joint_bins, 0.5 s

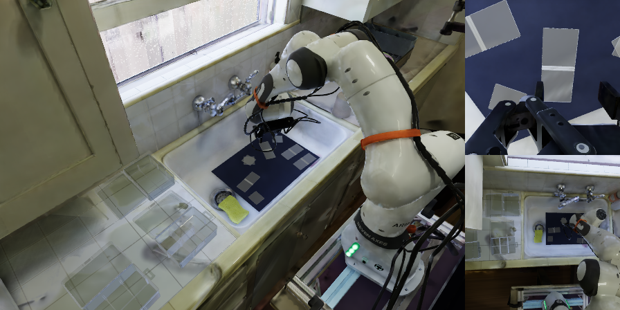R joints -12 57 -9 -98 13 157 -4, 597 -230 -90, 2 -5 -100, 41 91 -3, 61. Camera -49 565 868, 51 -46 -73, -67 -74 0

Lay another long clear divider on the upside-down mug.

127 135 128 135 128 128 130 178
